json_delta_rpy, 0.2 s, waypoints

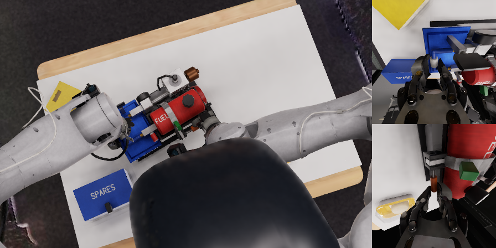R 350 -91 116, 46 11 -88, 86 21 47, 13. L 386 117 111, 3 -10 -99, 24 -96 10, 17. Camera 140 21 1270, 19 -6 -98, -29 -96 0

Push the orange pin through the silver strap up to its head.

{"right": {"position": {"x": -1.4, "y": 4.0, "z": -0.9}, "rotation": {"roll": 0.0, "pitch": 0.2, "yaw": 0.0}, "grip": 0.00}, "left": {"position": {"x": 1.5, "y": -3.7, "z": 0.9}, "rotation": {"roll": 0.0, "pitch": 0.1, "yaw": -0.1}, "grip": 0.00}}
